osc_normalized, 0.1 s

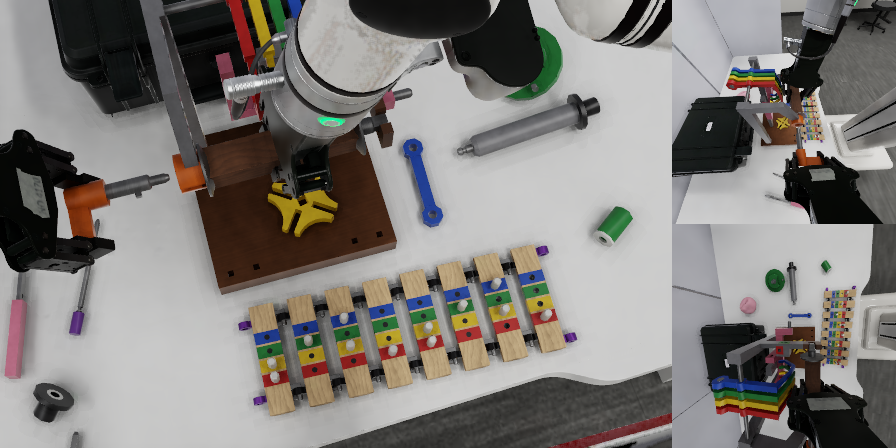R 377 34 236, 22 17 -96, -98 -1 -22, 26. L 366 178 236, 0 -49 -87, -100 0 -1, 43. Camera 110 69 822, 32 -9 -94, -27 -96 0

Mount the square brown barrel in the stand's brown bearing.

[-0.003, -0.002, 0.001, 0.000, 0.000, 0.000, 0.58, 0.000, 0.000, 0.000, 0.000, 0.000, 0.000, 0.08]
